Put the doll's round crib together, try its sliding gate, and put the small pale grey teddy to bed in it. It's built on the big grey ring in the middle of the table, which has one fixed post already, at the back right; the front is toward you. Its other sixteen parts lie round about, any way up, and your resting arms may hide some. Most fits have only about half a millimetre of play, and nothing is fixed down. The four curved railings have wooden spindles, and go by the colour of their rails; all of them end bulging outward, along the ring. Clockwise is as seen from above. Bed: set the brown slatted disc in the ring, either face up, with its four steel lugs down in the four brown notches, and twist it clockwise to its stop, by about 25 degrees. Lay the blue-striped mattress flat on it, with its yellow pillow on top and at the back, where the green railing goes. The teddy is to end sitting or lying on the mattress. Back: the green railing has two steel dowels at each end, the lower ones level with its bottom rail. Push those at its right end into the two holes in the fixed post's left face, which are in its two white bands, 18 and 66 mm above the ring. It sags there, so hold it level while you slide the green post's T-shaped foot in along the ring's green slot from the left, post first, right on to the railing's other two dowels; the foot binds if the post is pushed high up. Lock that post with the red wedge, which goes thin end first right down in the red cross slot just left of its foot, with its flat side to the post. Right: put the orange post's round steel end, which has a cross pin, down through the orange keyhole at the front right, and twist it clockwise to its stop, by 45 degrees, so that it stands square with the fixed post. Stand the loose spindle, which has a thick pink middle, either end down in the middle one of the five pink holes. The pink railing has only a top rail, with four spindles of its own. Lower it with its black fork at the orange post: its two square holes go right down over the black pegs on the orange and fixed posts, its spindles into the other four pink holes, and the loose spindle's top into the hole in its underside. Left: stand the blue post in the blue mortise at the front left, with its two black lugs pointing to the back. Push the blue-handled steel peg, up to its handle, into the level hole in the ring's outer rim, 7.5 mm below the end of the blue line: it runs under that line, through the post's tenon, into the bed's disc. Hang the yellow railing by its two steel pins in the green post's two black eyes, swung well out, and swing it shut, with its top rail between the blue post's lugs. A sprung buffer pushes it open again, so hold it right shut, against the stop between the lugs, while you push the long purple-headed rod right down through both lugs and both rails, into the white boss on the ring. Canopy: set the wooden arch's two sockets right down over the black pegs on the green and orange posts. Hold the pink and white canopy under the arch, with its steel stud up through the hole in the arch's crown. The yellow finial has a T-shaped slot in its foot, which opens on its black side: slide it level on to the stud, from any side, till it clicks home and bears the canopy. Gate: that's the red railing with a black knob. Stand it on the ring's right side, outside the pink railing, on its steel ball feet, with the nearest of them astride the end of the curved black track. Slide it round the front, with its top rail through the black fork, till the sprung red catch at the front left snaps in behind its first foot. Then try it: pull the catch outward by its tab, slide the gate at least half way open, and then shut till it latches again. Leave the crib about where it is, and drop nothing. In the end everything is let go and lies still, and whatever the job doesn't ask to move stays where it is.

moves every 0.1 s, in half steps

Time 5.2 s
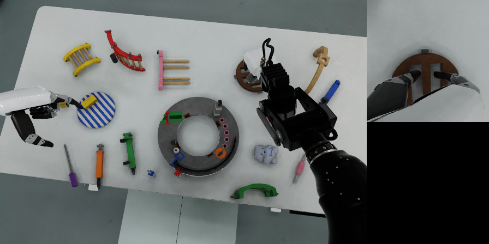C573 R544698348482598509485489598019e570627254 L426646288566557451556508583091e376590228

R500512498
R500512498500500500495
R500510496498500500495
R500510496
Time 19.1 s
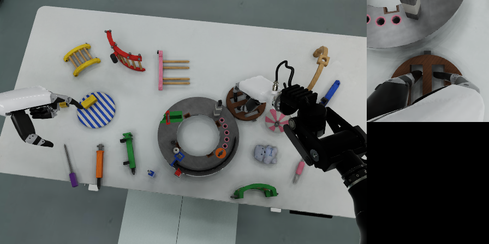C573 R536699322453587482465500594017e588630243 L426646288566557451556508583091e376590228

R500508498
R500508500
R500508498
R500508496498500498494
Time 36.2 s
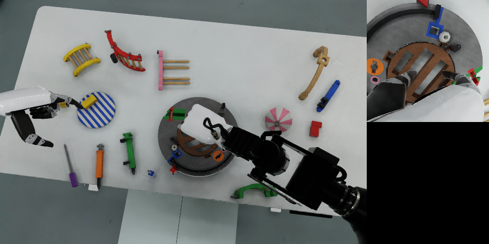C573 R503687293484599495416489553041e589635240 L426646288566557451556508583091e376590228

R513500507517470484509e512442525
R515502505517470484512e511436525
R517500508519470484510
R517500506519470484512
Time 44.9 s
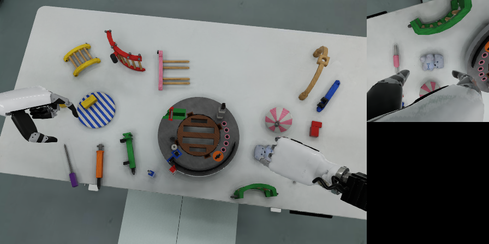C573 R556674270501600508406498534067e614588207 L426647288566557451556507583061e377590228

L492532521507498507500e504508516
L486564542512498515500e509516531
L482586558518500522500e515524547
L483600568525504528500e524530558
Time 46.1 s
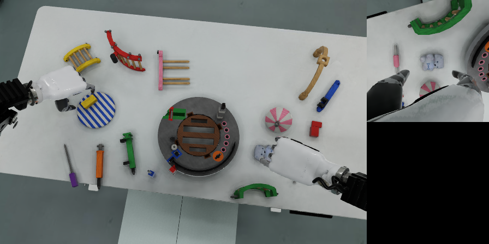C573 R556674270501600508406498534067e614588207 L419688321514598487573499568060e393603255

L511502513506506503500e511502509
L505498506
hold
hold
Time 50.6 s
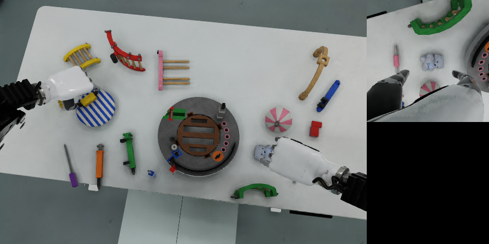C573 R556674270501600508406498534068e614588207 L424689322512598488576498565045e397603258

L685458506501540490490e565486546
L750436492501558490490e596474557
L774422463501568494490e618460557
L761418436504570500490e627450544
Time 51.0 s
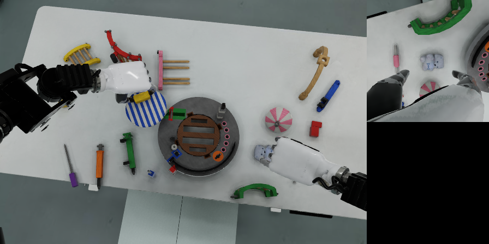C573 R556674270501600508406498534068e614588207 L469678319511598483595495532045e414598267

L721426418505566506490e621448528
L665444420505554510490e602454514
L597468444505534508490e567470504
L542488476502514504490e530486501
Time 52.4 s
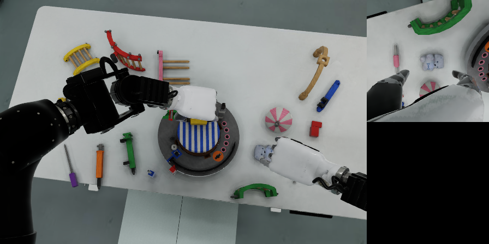C573 R556674270501600508406498534068e614588207 L503679305501599483600499500045e437597271

hold
hold
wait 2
L500506498
L500508498
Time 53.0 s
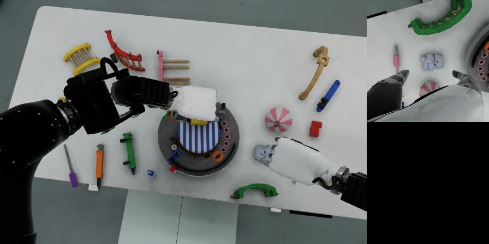C573 R556674270501600508406498534068e614588207 L503679304501599483600499500045e437597271

L500510500
L498510500502500502490
L498510498
L500510496
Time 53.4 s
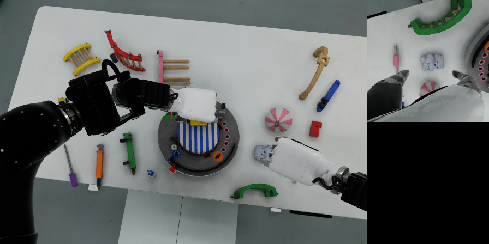C573 R556674270501600508406498534068e614588207 L503681304500599484600500500045e437598271

L500510498
L498508500
L498508502
L500510500
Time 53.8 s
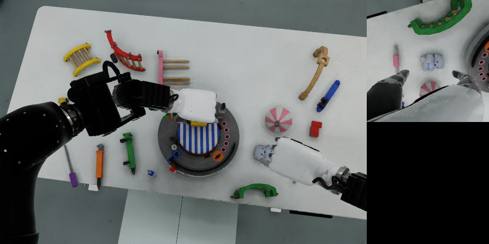C573 R556674270501600508406498534068e614588207 L503682304501599484600500500045e437599271

L500510498
L500504500
hold
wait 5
L498502500500500502526
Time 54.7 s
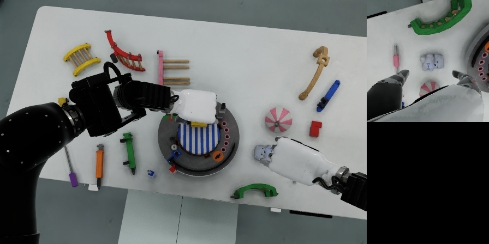C573 R556674270501600508406498534068e614588207 L503683304501599484600499500045e438600271

L498502500500500502526
L498502500500500500520
L502498500500500498505
hold
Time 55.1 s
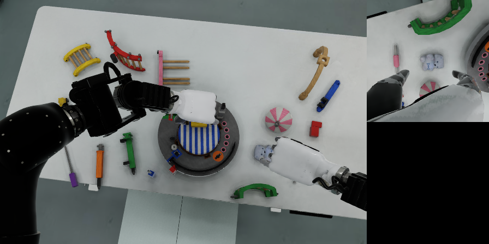C573 R556674270501600508406498534068e614588207 L503683304500599484600500500061e438599271

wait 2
L500482502
L501464506
L482444506502496498500
L466436501503490494500
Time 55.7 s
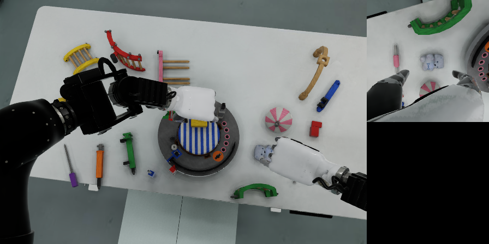C573 R556674270501600508406498534068e614588207 L501677304502599484600499502061e434594270

L439430496505482487500
L419428492506476483500
L443452496503484490500
L478478504502494496500
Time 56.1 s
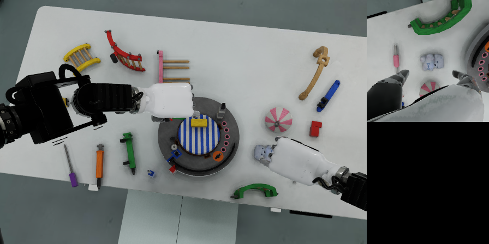C573 R556674270501600508406498534068e614588207 L490667302511599487599491513061e419585267

L498494502
hold
hold
L496498498e494502499
L482500496500500496500e473508495
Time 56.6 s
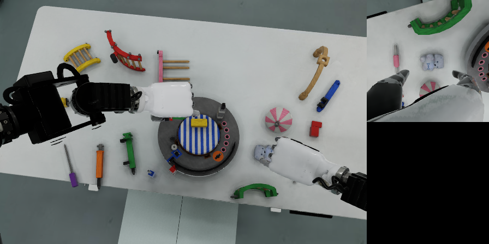C573 R556674270501600508406498534068e614588207 L489666302512599488599490513061e417585266

L457502492497498494500e444518485
L433502489497496492500e419526474
L410502489501494492500e404528459
L393504490504492496500e398526444
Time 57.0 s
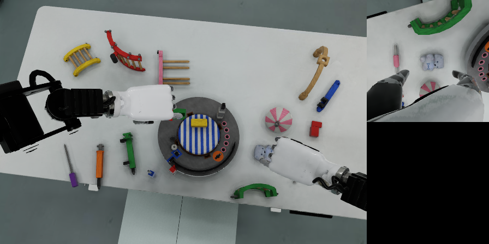C573 R556674270501600508406498534068e614588207 L477665300517598490598484512061e403589260

L381502492508490499500e399522432
L374502490510488503500e408516423
L378502486511490507500e422508419
L390502487511490511500e440502425
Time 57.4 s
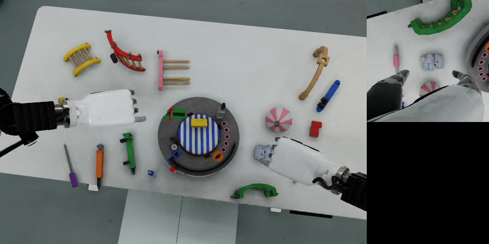C573 R556674270501600508406498534068e614588207 L455664298514599500598486515061e387592247

L410504487507492511500e458498440
L441504490503494508500e476496462
L473504495e490498483
L494502497
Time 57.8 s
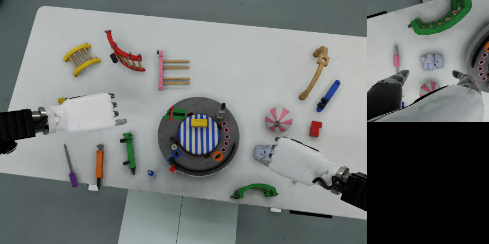C573 R556674270501600508406498534068e614588207 L446663296510599503598490518061e382591240

hold
hold
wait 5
R499526514496494502511
R501552530494490503511
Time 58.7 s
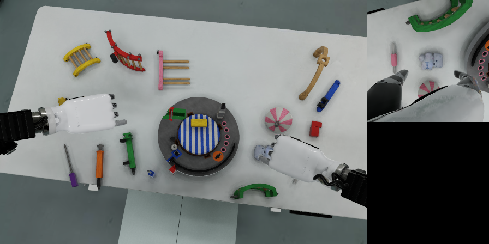C573 R556676273500600507405497532074e613588211 L446664296510599503598490518061e382591239

R501564530492488501507
R498544518494492501500
R497536514494494501512
R498534516494494503512
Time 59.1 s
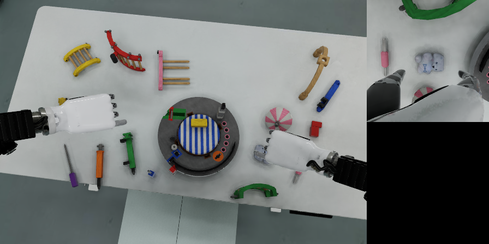C573 R557685277498600503404498527083e610591222 L446664296510599503598490518061e382591239

R497532514496494502507
R497526512498494500500
R497520510498494500500
R497516508
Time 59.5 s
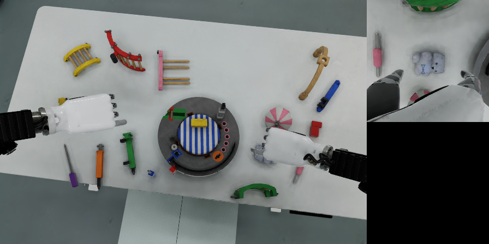C573 R557690280498600502403497524086e608594227 L446664296510599503598490518061e382591239

R497514506498498500500
R497514506496498502500
R497512508
R497514506498496500500
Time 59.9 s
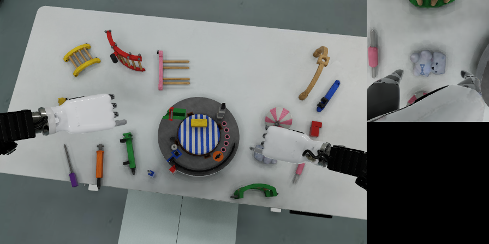C573 R557692281497600500403497523086e607596230 L446664296510599503598490518061e382591239

R496508502
R496504500
hold
R496500500
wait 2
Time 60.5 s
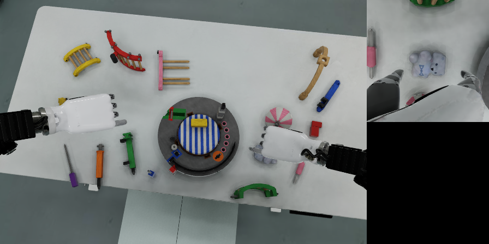C573 R557693282497600500402497522086e606597231 L446664296510599503598490518061e382591239

hold
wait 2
R500510500
R498520500
R498524500
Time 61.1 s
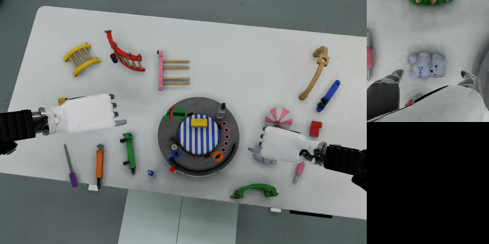C573 R556695282497600500402497522086e606598232 L446664296510599503598490518061e382591239

R500516498
R500512498
R500514500
R500516500e504518498
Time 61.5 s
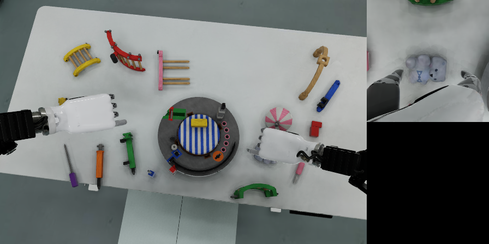C573 R556698282497600500402497522086e606600233 L446664296510599503598490518061e382591239

R502512500e506516495
R502510498
R504508500
R504504502502500500475
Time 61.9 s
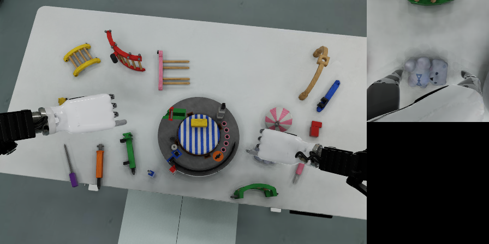C573 R556700281497600500402497521082e606602233 L446664296510599503598490518061e382591239

R502502502502500500475
R500500500500500500487
R502500500
hold
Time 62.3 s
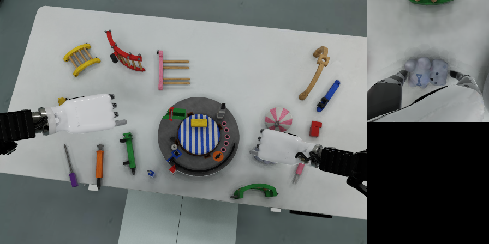C573 R556700281497600500402497521064e606602233 L446664296510599503598490518061e382591239

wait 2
R500502500
hold
R500502500500500500460
R500502500500500500460
R500502500500500500460
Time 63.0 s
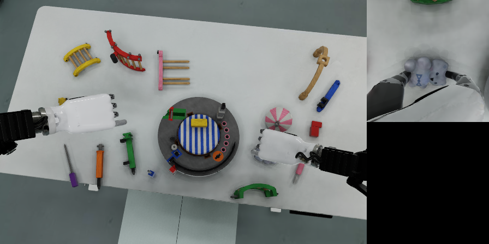C573 R556700281497600500402497521049e606602233 L446664296510599503598490518061e382591239

R498500500500500500460
R498500500500500500460
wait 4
R494474501
R490448501
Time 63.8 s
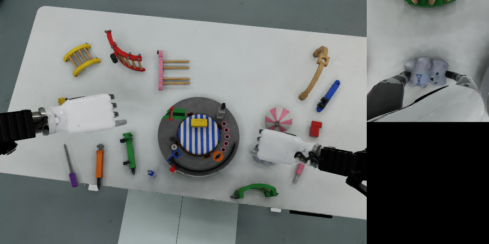C573 R555697281497600499402497521049e606601232 L446664296510599503598490518061e382591239

R465428507502496500490
R441422512504492498490
R427418511504490500490
R425420509502490500490
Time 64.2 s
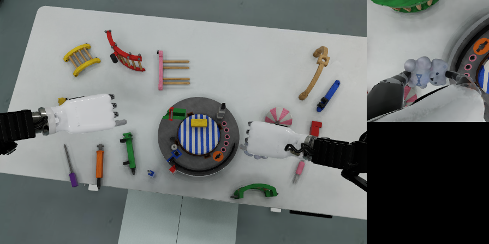C573 R544683283498600500402498517049e605593232 L446664296510599503598490518061e382591239

R425422509502488500490
R425422509504488500490
R454452506504492500490
R484482502
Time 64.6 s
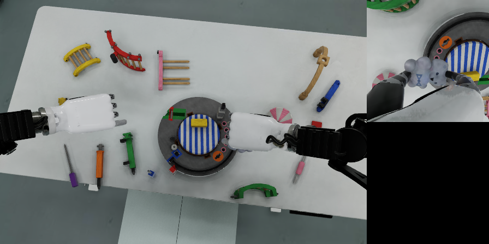C573 R533671284498600502401497511049e601588235 L446664296510599503598490518061e382591239

hold
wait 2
R492504503500498498490e493502509
R469516513500492496490e477512532
R434530525500486496490e456528559
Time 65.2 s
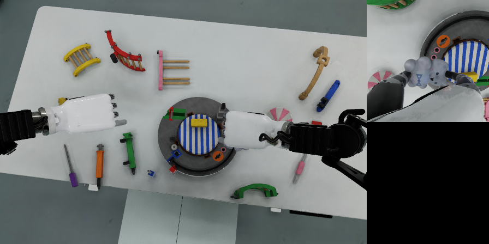C573 R529673286500600502400499508049e598589239 L446664296510599503598490518061e382591239

R406540523500480496490e437542573
R389542515498480498490e429550571
R394536504496484502490e435548557
R425524497496488502490e455534535
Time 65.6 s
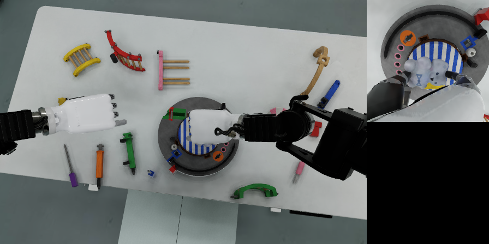C573 R510679289500600501400500496049e587597250 L446664296510599503598490518061e382591239

R467512495e479516514
R492504499
hold
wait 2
R500506500
